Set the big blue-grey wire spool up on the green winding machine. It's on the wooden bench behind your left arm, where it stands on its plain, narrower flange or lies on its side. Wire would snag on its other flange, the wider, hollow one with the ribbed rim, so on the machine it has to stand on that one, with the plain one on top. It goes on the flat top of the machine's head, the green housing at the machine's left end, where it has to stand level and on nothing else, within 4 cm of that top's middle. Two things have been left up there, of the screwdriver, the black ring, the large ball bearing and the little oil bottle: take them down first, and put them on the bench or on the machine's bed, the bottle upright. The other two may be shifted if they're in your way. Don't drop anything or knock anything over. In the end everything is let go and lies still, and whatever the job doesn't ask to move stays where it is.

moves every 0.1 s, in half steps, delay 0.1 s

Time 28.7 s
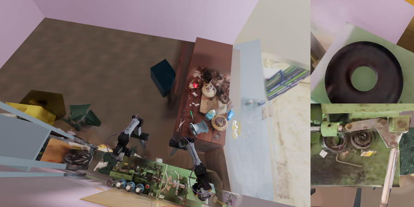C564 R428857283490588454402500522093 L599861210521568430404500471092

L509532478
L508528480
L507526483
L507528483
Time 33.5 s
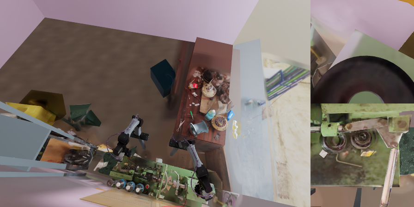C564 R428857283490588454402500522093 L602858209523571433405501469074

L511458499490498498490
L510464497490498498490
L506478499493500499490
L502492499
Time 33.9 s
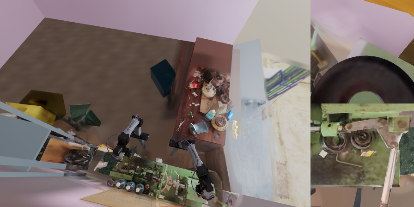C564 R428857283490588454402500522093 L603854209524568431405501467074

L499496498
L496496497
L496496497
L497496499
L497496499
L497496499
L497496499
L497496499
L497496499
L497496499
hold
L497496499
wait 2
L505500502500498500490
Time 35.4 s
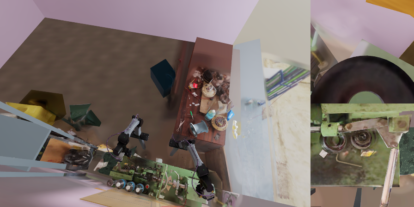C564 R428857283490588454402500522093 L603853209524568431406500467074

L522506507501492502490
L549514517502482504490
L584524531505468504490
L616536546505456506490
L639548564507444510490
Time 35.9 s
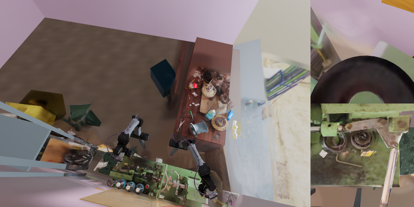C564 R428857283490588454402500522093 L613855212530568433409499458074

L659558582507432510490
L677568607510422511490
L687576631510412511490
L691582660510404511490
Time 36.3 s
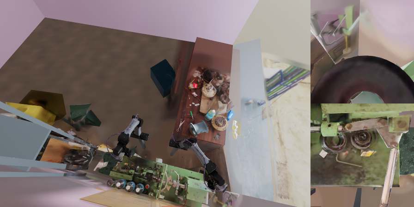C564 R428857283490588454402500522093 L639861229547572449430495429074

L688590689511398512490
L675598718509392513490
L618578655510420511490
L603584674510418511490
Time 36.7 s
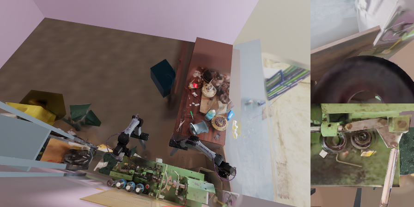C564 R428857283490588454402500522093 L667871261562575479475494403074

L593588706508410512490
L588602767508392512490
L565586718510412511490
L537584724512410510490
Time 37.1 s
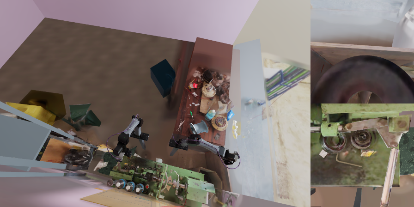C564 R428857283490588454402500522093 L680880297562578508521494402074

L512584732509406509490
L485596789510388511490
L481580733512410510490
L450580726513410511490
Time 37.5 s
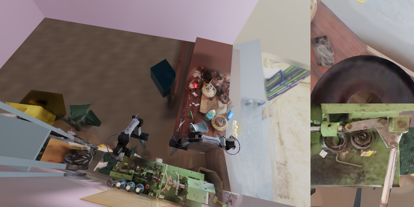C564 R428857283490588454402500522093 L680890336549579536564495424074

L423576717512408510490
L386586755512392510490
L399572701514414513490
L378570682514416513490
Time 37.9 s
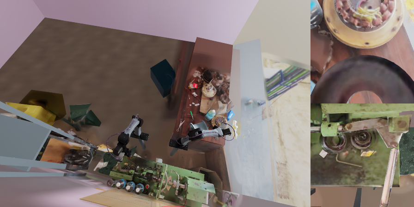C564 R428857283490588454402500522093 L667898371527579555592496461074

L362566664515416512490
L321572680515404515490
L351560638513424516490
L344556617514426518490
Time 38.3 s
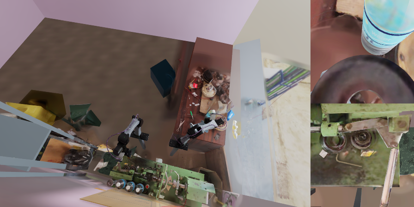C564 R428857283490588454402500522093 L645904397501577564600497502074

L339552594514428518490
L312558597514420518490
L287558592512416523490
L299552568512422523490
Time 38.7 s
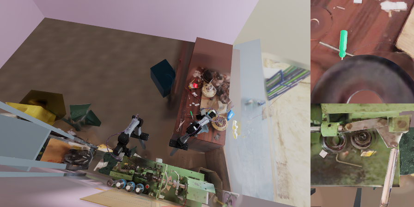C564 R428857283490588454402500522093 L621910412478574563593496537074

L327544540509434522490
L349538522509444522490
L370534511505454522490
L394530500503464523490
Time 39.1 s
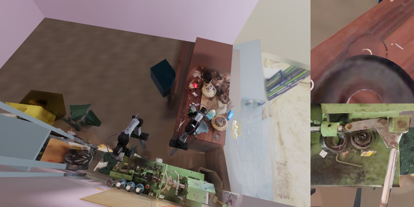C564 R428857283490588454402500522093 L599913419459571557578494563074

L423526495500474522490
L447524489498482521490
L461522486496488522490
L463522485494490523490
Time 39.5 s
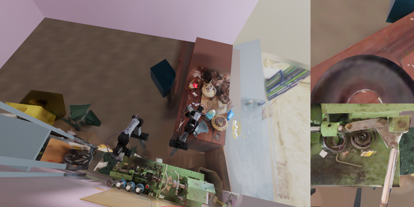C564 R428857283490588454402500522093 L594914420455570556573493568074

L465522484494492523490
L465520484493492522490
L465520484493492522490
L468518485492494520490
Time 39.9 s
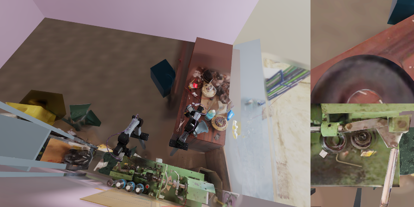C564 R428857283490588454402500522093 L593915420452568555572494570074

L473512487493496517490
L481502490495498512490
L488500490497498508490
L494500492
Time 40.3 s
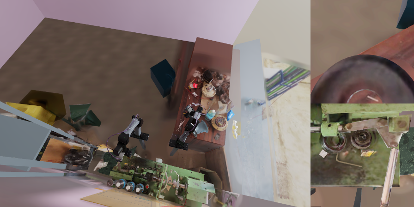C564 R428857283490588454402500522093 L590916419447566553570500571074

L497500495
hold
hold
hold
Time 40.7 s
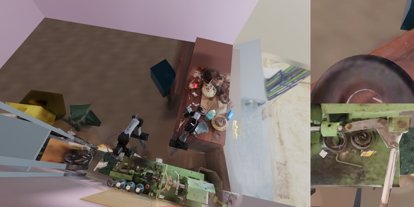C564 R428857283490588454402500522093 L589916418445566552570501571074

L504500500
L503500501
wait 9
L505510509
L508520516
L513542534
L519558551
L520542553503502494490
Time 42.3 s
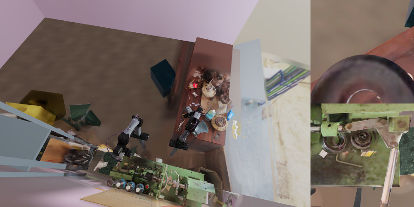C564 R428857283490588454402500522093 L589923418443566549570507571075

L524536564509502491490
L526536572511502490490
L530542575511502490490
L529554573509502491490
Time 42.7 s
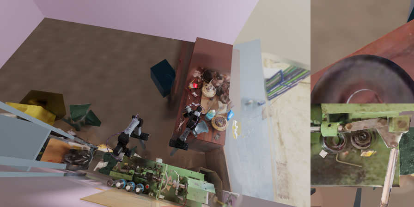C564 R428857283490588454402500522093 L591932425443566549570506572075

L529556573506502490490
L528546571508502489490
L527544565508502489490
L521538554509502491490
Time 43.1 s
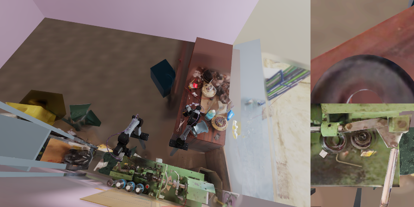C564 R428857283490588454402500522093 L593942432443566549570506572075

L522534552507502492490
L519522542507502492490
L517518536507502492490
L514516531507502492490
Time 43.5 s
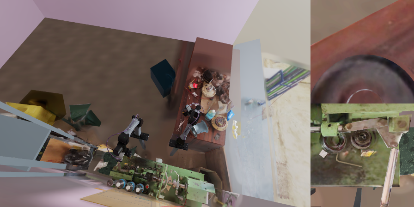C564 R428857283490588454402500522093 L594947435444566550570506571075

L513518529507502492490
L512514528505502493490
L512512528504502491490
L512512528504502491490
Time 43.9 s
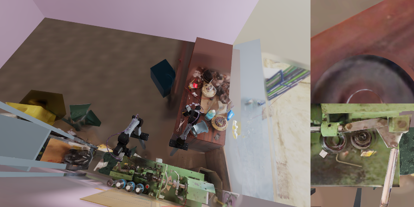C564 R428857283490588454402500522093 L595950435444566550570506571075

L511514526507502492490
L511514526505502493490
L510514524505502493490
L509510522503502494490
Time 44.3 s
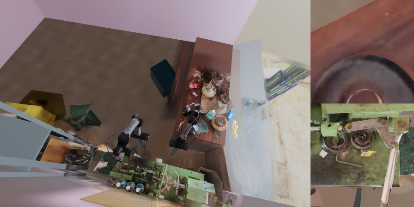C564 R428857283490588454402500522093 L595951436444566551570504571075

L508510520503500494490
L507510519503500494490
L507510519503500494490
L506510517502502495490
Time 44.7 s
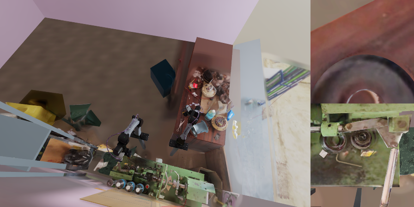C564 R428857283490588454402500522093 L595951437445566551570504571075

L506510517502502495490
L506510515502502495490
L505510509
L505510504
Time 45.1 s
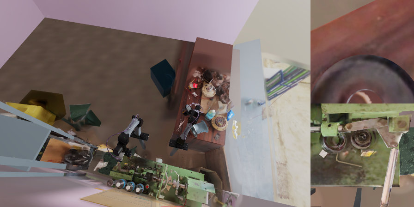C564 R428857283490588454402500522093 L596951438445565552570502571075

L504508503
L503508501
L502508499
L502508499
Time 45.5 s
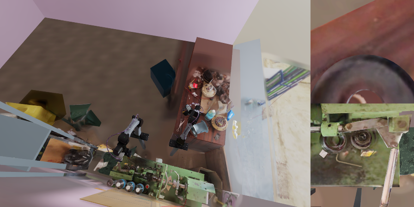C564 R428857283490588454402500522093 L596951439446565553570501571075

L501508497
L503508496
L503508496496500497519
L501508497496500497519
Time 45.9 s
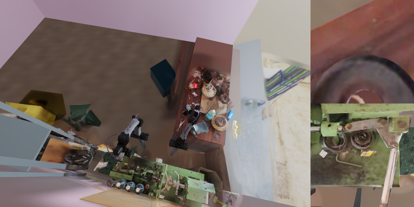C564 R428857283490588454402500522093 L596951439446566553571501571075

L500508496497500499517
L498506492
L498506492
L498506492
L498494492
L500484491
L505452484496500500500
L511420474495500498500
L523392445487506496500
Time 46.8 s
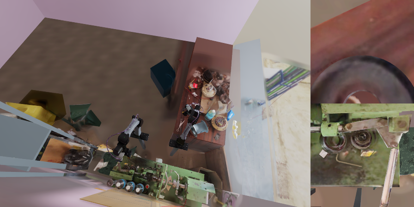C564 R428857283490588454402500522093 L596951439447567552571501571092

L531364421480508492500
L527376434488506495500
L527394430487508496500
L516420418481508498500
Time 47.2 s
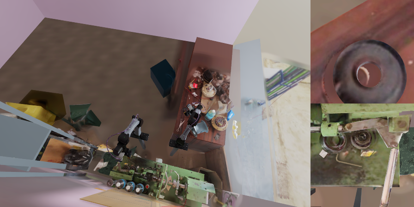C564 R428857283490588454402500522093 L602938432453574549574502567092

L511426400474508498500
L511426416483506498500
L514416418486508494500
L511416413484508495500
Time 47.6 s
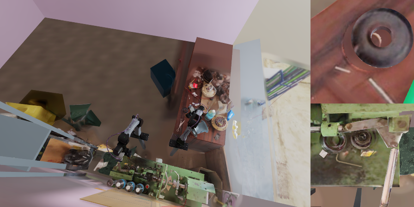C564 R428857283490588454402500522093 L605934422458581541577508563092

L510414402479510495500
L507422418485508497500
L505424414484508495500
L501426407482508496500
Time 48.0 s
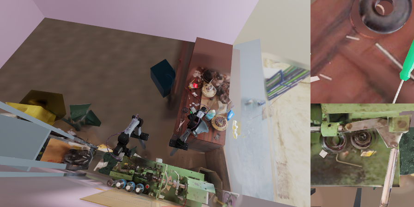C564 R428857283490588454402500522093 L608927412464586535581510557092

L503422397479510495500
L502426411485508497500
L499426411485508497500
L495428403482508496500
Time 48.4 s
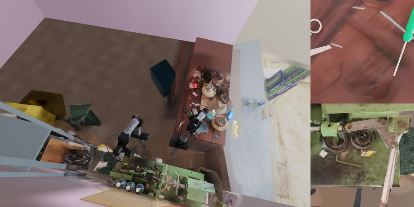C564 R428857283490588454402500522093 L612921402470591529585511552092

L495424395479510495500
L493430409483508498500
L491430408483508498500
L490432402482510496500
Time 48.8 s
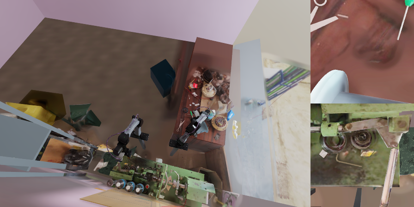C564 R428857283490588454402500522093 L615915391476595521588512546092

L493422395481510494500
L490428411486508494500
L487422396481510494500
L489414382478512491500
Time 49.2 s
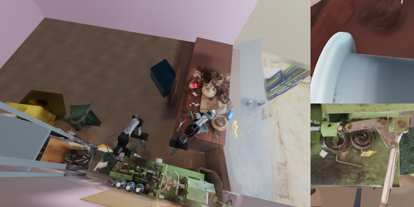C564 R428857283490588454402500522093 L617909380481597514591512539092

L490414386479512490500
L488418403484510490500
L481438438491504496500
L477454460
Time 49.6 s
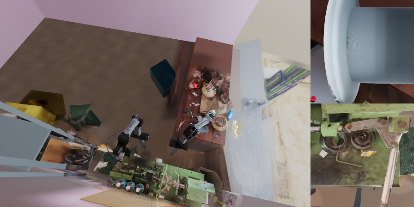C564 R428857283490588454402500522093 L619902368487599505594511531092

L476460472
L479460477
L480460479
L482464482
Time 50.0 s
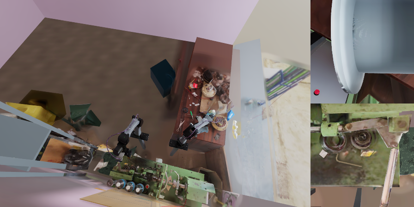C564 R428857283490588454402500522093 L618900366487599503594512531092

L486474489
L488486495
L494498501
hold
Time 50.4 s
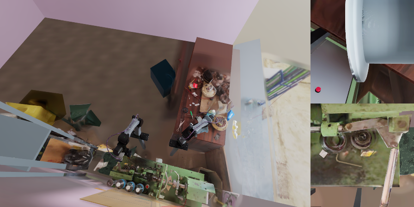C564 R428857283490588454402500522093 L616896364487599504594511532092

L500502504
L500502504
L500502504
L500502504
L500502504
hold
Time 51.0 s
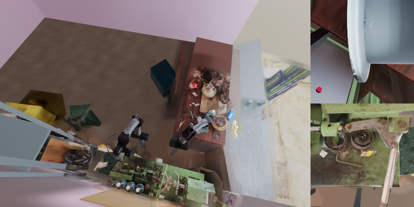C564 R428857283490588454402500522093 L616896364487599504594511532092

hold
hold
hold
L498510501500500496462
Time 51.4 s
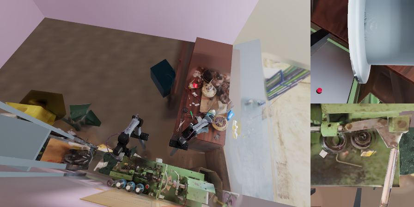C564 R428857283490588454402500522093 L616896364487599505594511532092

L496518502501498493462
L488536504504496487481
L484550504506496481500
L484554508508494476500
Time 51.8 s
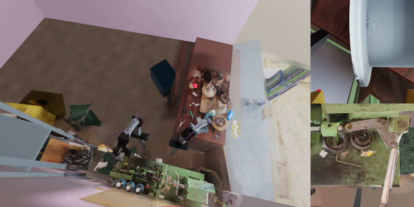C564 R428857283490588454402500522093 L613901363488599505594510533055

L494550514510494472500
L505538513508498476500
L513534511506500477500
L517530511503500480500
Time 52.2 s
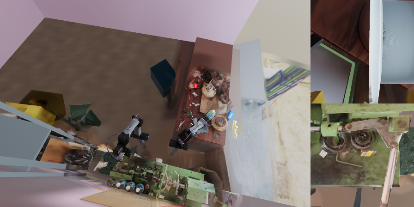C564 R428857283490588454402500522093 L610907364494599510593502536055

L513530507501500484500
L513526507500500487500
L512524505500502487500
L511526503498502488500
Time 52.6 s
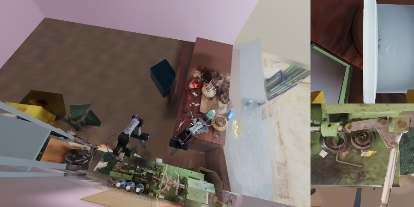C564 R428857283490588454402500522093 L611910365497599512593499536055

L510522502497502490500
L510520502497500490500
L509522500497500490500
L506522499495500491500
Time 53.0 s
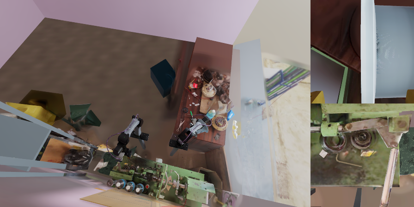C564 R428857283490588454402500522093 L611912366498599512593497536055

L505518497496500493500
L506514499496500493500
L505514497495500494500
L505514497495502494500
L505514497495502494500
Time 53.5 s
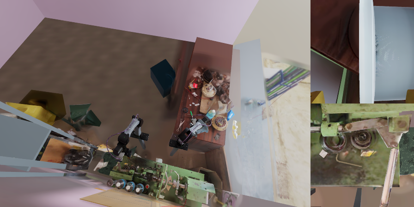C564 R428857283490588454402500522093 L611913366499599512593497536055

L504512498495502494500
L504508498
L504504498
hold
